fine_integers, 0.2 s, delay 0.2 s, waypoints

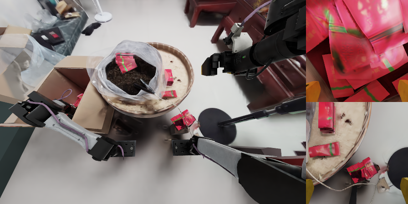R 279 -248 728, 45 2 -89, 3 -100 -1, 94. L 259 619 229, 10 16 -98, 85 -53 0, 84. Camera 33 12 990, 41 -2 -91, -2 -100 1
27899,-24768,72796,-30383,-376,-7310,9440,25934,61920,22914,-26546,-14705,-2502,8434

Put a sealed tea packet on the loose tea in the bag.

27900,-24765,72804,-30380,-375,-7315,9440,25482,61978,22793,-26501,-14851,-2497,8494
